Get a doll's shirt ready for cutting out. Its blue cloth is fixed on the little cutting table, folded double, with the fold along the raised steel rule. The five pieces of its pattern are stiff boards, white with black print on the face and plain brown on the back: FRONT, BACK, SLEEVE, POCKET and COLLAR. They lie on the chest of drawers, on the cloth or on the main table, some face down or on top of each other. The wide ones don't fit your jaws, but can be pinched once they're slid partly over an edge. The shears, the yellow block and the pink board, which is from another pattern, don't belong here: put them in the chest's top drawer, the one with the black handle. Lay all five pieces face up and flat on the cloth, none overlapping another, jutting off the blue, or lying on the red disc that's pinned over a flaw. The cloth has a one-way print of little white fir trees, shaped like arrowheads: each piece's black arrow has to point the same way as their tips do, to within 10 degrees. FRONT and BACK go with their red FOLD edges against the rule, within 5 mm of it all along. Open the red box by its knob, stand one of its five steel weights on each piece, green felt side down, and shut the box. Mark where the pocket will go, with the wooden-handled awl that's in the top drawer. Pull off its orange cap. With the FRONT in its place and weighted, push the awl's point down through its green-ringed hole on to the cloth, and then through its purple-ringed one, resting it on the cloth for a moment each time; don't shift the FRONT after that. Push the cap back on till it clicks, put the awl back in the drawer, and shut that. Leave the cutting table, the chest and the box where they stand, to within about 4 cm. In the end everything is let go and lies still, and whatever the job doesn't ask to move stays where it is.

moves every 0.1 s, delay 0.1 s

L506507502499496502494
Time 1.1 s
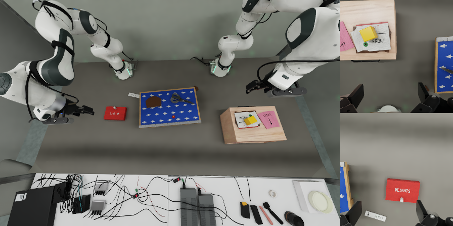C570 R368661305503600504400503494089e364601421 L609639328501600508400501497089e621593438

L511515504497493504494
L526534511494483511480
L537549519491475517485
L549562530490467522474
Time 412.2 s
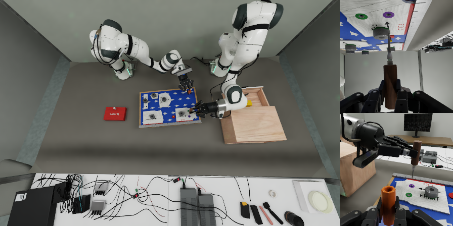C570 R533708365537534414408500461022e405624413 L530697324403524492508497400022e609602419

hold
hold
hold
hold
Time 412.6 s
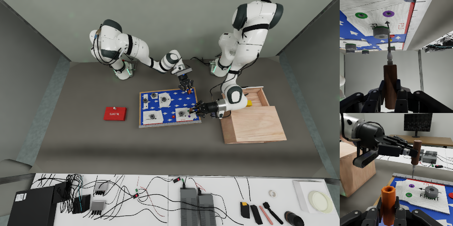C570 R533708365537534414408500461022e405624413 L530697324403524492507497400022e609602419

L500492500
L500484500
L500465500
L500447502
L501432504
L502425507503499500490
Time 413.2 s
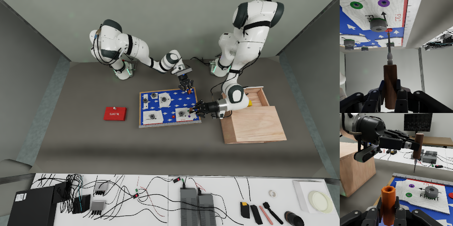C570 R533708365537534414408500461022e405624413 L529690323403523493506496400022e610601422

L503430518503498500490
L503439528503497500490
L503458542503497500490
L504475556503497500490
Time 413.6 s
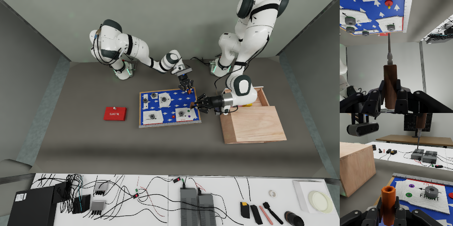C570 R533708365537534414408500461022e405624413 L529670325402521494505496400022e615596432

L505489565503497499490
L506495569503497499490
L506497570502497500490
L506497569501497500490
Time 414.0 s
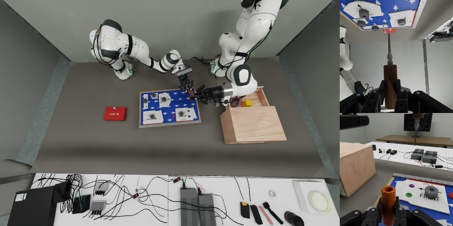C570 R533708365537534414408500461022e405624413 L528666340402521495505498400022e620592444

L506497568500497501490
L505496567500496501490
L505500559499495501490
L505503551499495502490
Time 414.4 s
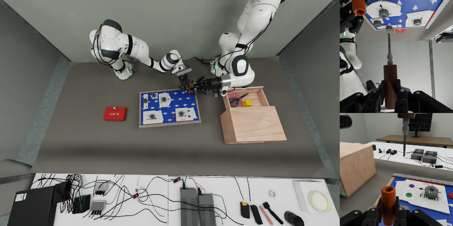C570 R533708365537534414408500461022e405624413 L529666357402521496503499400022e627591456

L505507535499495502490
L505510521500495501490
L504512510500495501490
L503512505500495501490
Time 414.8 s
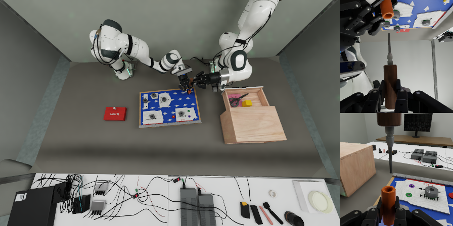C570 R533708365537534414408500461022e405624413 L529669367402520496504499400022e631591464

L502512503499495501490
L501512501500495501490
L501510500500496500490
L501508499500496500490
